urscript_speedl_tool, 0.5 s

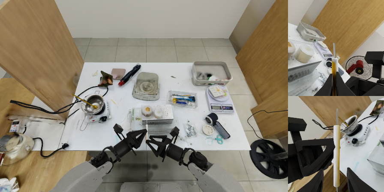R 29 645 174, -88 10 47, 41 64 64, 34. L 3 622 205, 80 -6 60, 43 -65 -63, 5. Base. Head 0 58. Camera 856, 0 85 53, 100 0 0

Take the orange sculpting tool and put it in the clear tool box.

speedl(in_tool([0.001, 0.000, 0.027, 0.00, 0.00, 0.00]), a=5) # right
rq_move(164) # right
speedl(in_tool([0.000, 0.000, 0.000, 0.00, 0.00, 0.00]), a=5) # left
rq_move(255) # left
set_base([0.000, 0.000, 0.000])
set_head([0.00, 0.00])
